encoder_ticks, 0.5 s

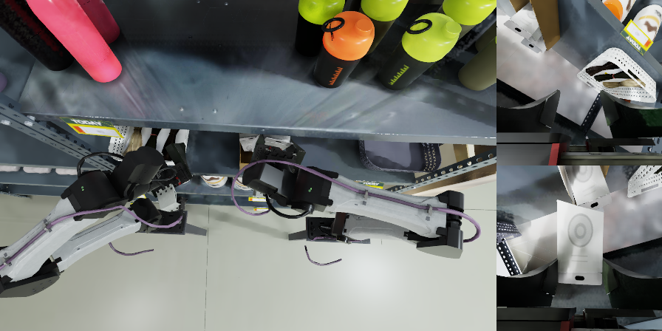R joints 75 72 62 -49 45 -108, 211 -70 235, 77 17 -62, 3 96 29, 78. L joints -48 35 46 -63 -12 109, 173 218 193, 55 -31 -77, -28 80 -53, 87. Camera -59 -11 831, 31 1 -95, 5 -100 0
2903,2870,2748,1487,2556,821,78,1503,2443,2569,1328,1917,3292,87

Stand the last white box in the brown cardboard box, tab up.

2925,2953,2792,1512,2581,740,37,1503,2443,2569,1328,1917,3292,87
